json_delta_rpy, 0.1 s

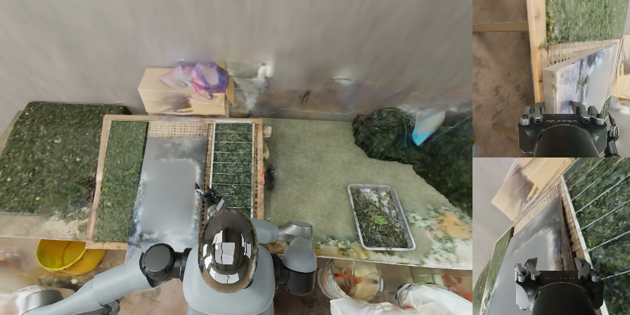R 453 184 180, 83 45 -33, 12 -72 -68, 75. L 85 448 74, 87 -27 -41, 43 2 90, 54. Camera -128 -16 1388, 54 2 -84, 5 -100 1

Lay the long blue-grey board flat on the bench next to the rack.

{"right": {"grip": 0.76}, "left": {"position": {"x": -0.5, "y": 0.0, "z": 2.7}, "rotation": {"roll": 0.1, "pitch": 0.1, "yaw": 0.0}, "grip": 0.13}}
